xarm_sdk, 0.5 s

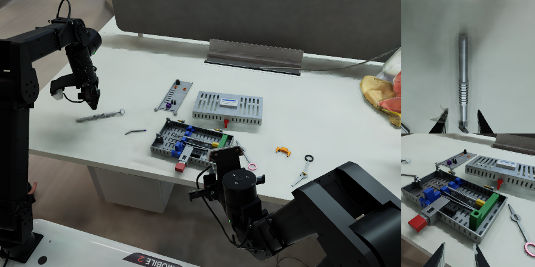R 274 -74 83, 81 50 -30, 52 -85 1, 25. L 430 359 59, 0 0 -100, 83 56 0, 26. Camera -213 -181 690, 68 21 -70, 30 -95 0
right.set_servo_cartesian([274.5, -73.6, 83.1, 178.1, -72.4, 33.4])
right.set_gripper_position(243)
left.set_servo_cartesian([430.2, 358.9, 58.5, -179.9, 0.3, 124.0])
left.set_gripper_position(249)

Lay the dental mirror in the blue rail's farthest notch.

right.set_servo_cartesian([274.4, -73.5, 83.0, 178.2, -72.3, 33.3])
right.set_gripper_position(249)
left.set_servo_cartesian([430.5, 358.2, 35.5, -179.7, 0.4, 123.9])
left.set_gripper_position(259)
